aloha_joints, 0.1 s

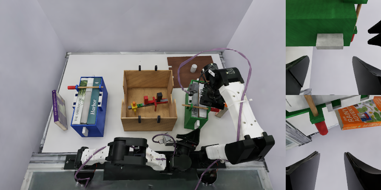R joints 9 77 86 -91 15 -62, 218 -346 236, 16 -24 -96, 92 -32 24, 41. L joints -95 137 77 59 -76 -90, 113 -244 113, 95 -32 0, 0 -1 100, 78. Camera -162 15 944, 51 -1 -86, -1 -100 0
[-1.658, 2.388, 1.348, 1.031, -1.321, -1.575, 0.90, 0.165, 1.352, 1.496, -1.584, 0.263, -1.074, 0.48]

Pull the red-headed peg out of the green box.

[-1.659, 2.392, 1.355, 1.015, -1.311, -1.579, 0.89, 0.184, 1.316, 1.447, -1.602, 0.229, -1.161, 0.47]
